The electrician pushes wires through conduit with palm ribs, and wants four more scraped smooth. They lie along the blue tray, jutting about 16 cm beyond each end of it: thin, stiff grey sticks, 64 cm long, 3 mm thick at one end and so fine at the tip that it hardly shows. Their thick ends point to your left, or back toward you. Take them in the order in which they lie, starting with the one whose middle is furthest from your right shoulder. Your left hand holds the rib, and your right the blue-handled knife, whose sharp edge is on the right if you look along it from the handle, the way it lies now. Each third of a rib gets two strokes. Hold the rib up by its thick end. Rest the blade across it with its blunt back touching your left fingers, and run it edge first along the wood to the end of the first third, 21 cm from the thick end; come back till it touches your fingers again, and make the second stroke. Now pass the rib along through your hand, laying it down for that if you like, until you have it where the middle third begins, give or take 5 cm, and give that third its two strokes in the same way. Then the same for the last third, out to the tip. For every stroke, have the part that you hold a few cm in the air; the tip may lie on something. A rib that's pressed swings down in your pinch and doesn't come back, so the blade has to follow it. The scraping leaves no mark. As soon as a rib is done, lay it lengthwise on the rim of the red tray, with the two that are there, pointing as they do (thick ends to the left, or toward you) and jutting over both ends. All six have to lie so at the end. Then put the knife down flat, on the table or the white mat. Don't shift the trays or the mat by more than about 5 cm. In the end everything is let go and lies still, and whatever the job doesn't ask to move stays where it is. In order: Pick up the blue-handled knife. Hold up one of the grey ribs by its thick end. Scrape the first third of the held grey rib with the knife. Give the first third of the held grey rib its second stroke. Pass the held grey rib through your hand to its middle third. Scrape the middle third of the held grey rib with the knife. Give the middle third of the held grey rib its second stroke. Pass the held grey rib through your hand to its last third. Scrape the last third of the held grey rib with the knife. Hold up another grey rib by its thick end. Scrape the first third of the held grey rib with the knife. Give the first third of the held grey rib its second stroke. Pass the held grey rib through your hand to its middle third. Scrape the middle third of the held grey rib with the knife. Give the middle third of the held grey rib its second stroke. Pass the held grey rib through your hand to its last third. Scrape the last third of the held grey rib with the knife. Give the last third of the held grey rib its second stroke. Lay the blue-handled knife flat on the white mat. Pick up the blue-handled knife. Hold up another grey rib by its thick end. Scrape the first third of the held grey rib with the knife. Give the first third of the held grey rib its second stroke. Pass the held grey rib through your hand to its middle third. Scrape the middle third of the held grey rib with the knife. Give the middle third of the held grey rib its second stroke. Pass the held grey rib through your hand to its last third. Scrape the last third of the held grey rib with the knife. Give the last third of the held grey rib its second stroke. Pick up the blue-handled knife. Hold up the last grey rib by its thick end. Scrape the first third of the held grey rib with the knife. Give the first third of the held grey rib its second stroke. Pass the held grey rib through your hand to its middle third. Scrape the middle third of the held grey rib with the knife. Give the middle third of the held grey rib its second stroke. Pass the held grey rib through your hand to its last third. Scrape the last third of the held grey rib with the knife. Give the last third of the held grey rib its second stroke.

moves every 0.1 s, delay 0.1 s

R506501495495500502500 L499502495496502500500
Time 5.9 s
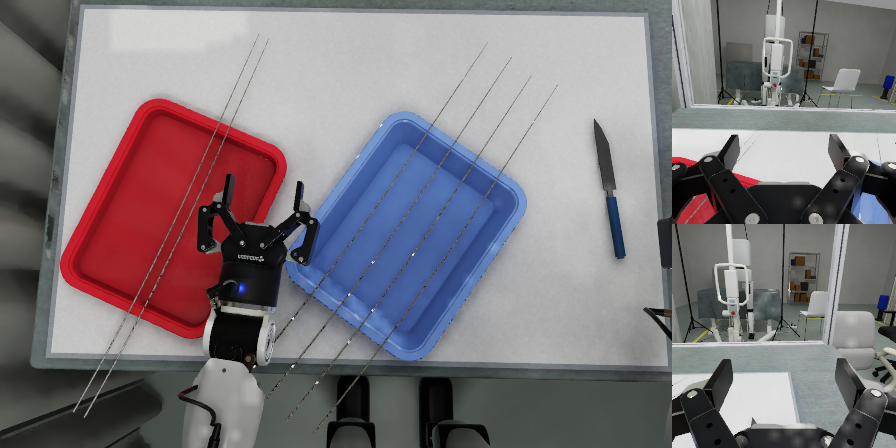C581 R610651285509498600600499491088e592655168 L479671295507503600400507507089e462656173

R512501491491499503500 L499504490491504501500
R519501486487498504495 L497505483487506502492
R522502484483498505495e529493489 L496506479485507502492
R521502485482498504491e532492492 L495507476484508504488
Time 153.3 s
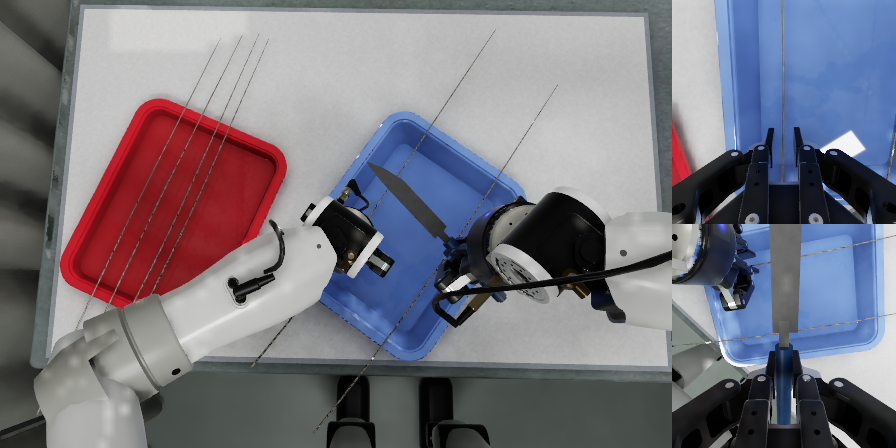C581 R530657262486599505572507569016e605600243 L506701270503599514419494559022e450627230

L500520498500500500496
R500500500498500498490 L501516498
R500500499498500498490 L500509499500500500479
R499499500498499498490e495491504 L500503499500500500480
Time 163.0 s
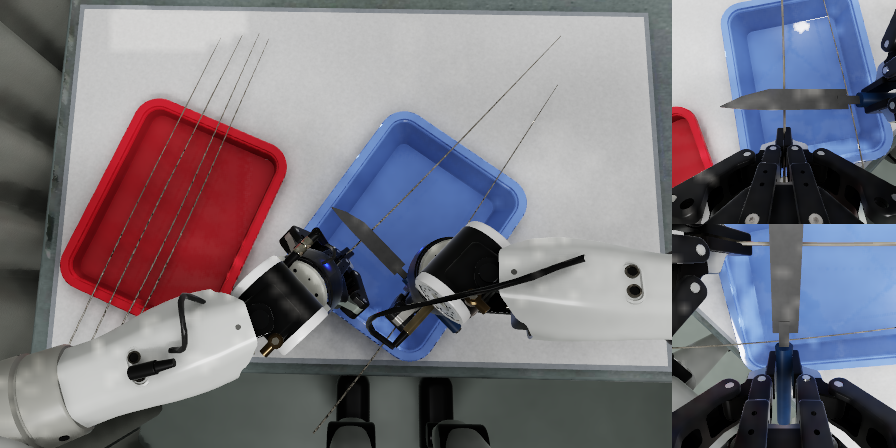C581 R519674252492599495571510570016e592609243 L504680263526590534430493572004e429620219

R495502495
R496501497
R496501497
R496501497
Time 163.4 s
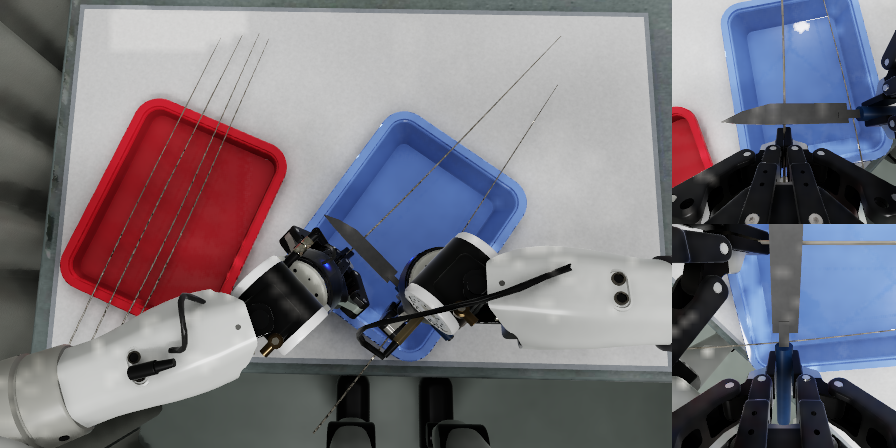C581 R517675249492599495571510570015e590610243 L504680263526590534430493572004e429620219

R496502497
R497501499
hold
hold
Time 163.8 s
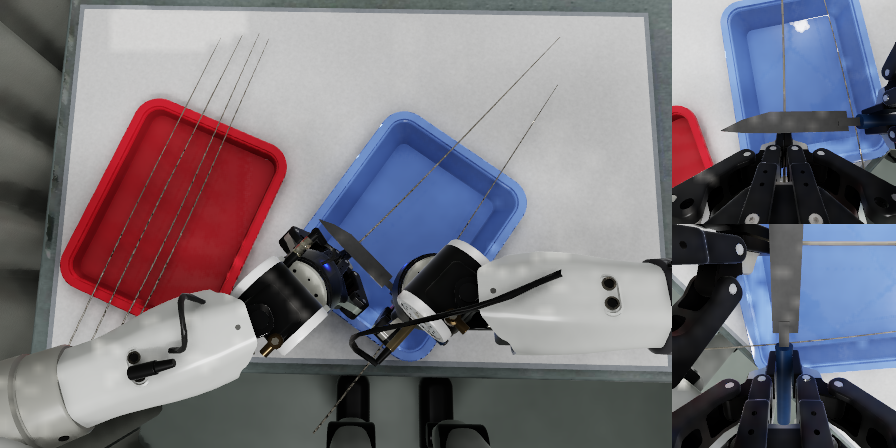C581 R516675248492600495571510570015e589610243 L504681263526590534430493572004e429620219

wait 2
R505501505497500502490
R510501510495500505490
R519503518494501505490
R525505524495501505490
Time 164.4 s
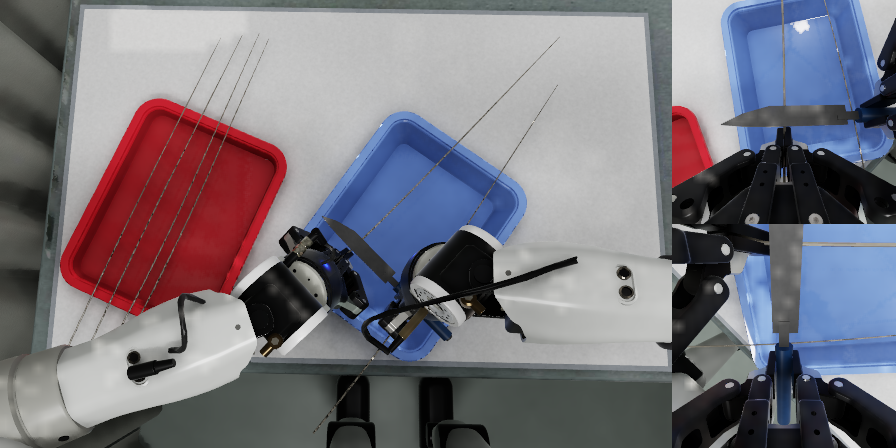C581 R519675251486598489569518570015e594611242 L504681263526590534430493571004e429620219

R528507527496502504490
R529508527496502503490
R522506521497502503490
R521507521497501502490
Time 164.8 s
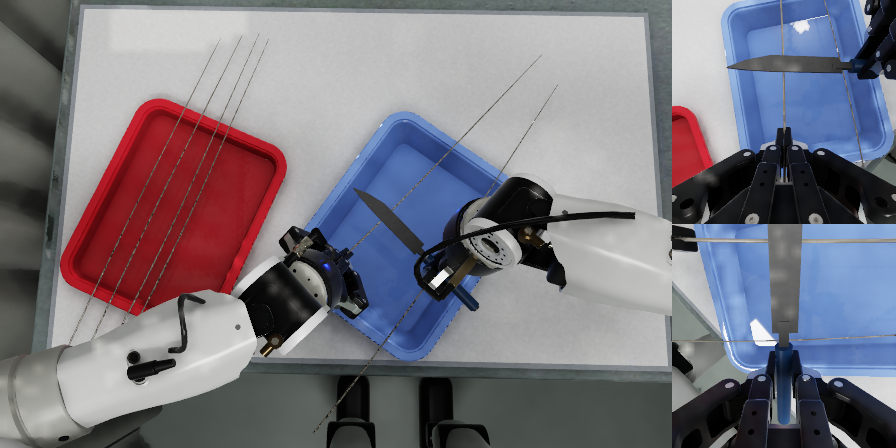C581 R528677260481597484568525569015e601611240 L504681263526590534430493571004e429620219

R524509523497500503490
R523508522498502502490
R523509521498502501490
R524510523498501502490
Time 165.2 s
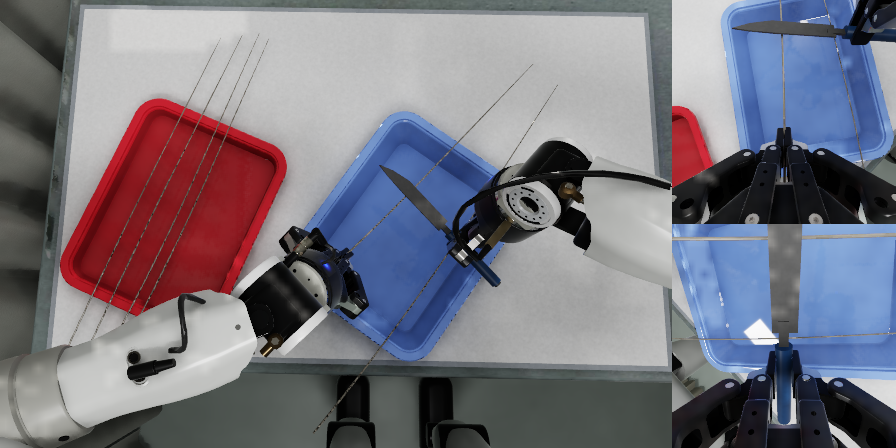C581 R536680268478595480567530568015e603611240 L504681263526590534430493571004e429620219

R522509521498501502490
R521510520498501502490
R522511522
R515507515
